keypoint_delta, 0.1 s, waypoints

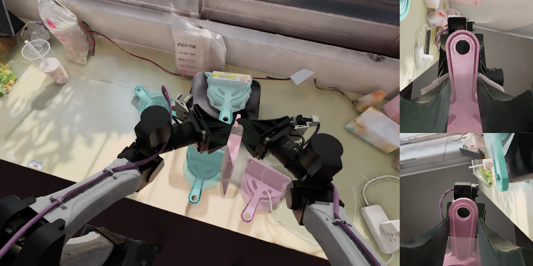R 104 490 252, -58 13 80, -5 98 -20, 35. L 77 484 229, 92 11 36, 4 -98 20, 30. Camera 702, 0 90 43, 100 0 0

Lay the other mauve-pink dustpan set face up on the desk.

R505497501498454506495542490 L499495505498526497501468509
